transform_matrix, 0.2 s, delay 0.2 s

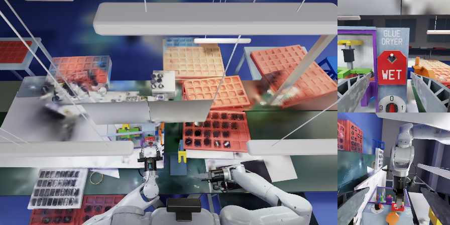R 226 -99 220, -8 100 0, -9 -1 100, 82. L 399 159 248, 99 12 3, 12 -99 1, 64. Camera 30 56 1284, 49 0 -87, 1 -100 1
right matrix: -0.992 -0.091 -0.084 0.226 -0.083 -0.006 0.996 -0.099 -0.091 0.996 -0.002 0.220; gripper: 0.082
left matrix: -0.030 0.117 0.993 0.399 0.004 -0.993 0.117 0.159 1.000 0.008 0.029 0.248; gripper: 0.064

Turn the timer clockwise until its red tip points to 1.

right matrix: -0.992 -0.091 -0.083 0.226 -0.083 -0.004 0.997 -0.099 -0.091 0.996 -0.003 0.220
left matrix: 0.107 0.110 0.988 0.387 0.017 -0.994 0.109 0.157 0.994 0.005 -0.108 0.198; gripper: 0.030
